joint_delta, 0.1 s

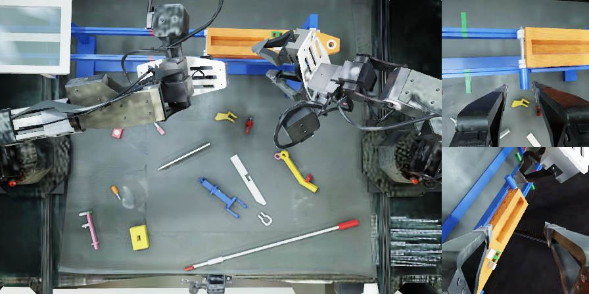R joints -24 -22 28 0 31 -76, 166 -90 280, 31 73 -61, 45 45 77, 60. L joints 11 8 -4 28 67 -88, 178 30 216, 49 -22 -84, -3 -97 24, 30. Camera 10 -13 839, 2 0 -100, 0 -100 0

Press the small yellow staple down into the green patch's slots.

R500500500500500500501 L461447550489523557501
